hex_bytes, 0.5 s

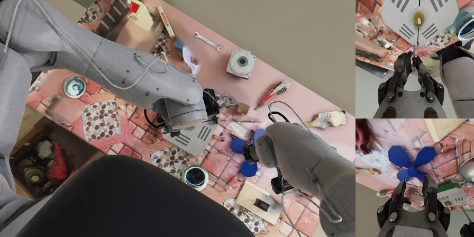R 227 1009 60, 0 100 1, -92 0 -39, 43. L -25 934 129, -15 99 -5, 26 0 -96, 7. Camera 1078, 0 99 15, 100 0 0

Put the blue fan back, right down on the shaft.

8477D48447F782F7E3A2283280D8097FB791806FFF
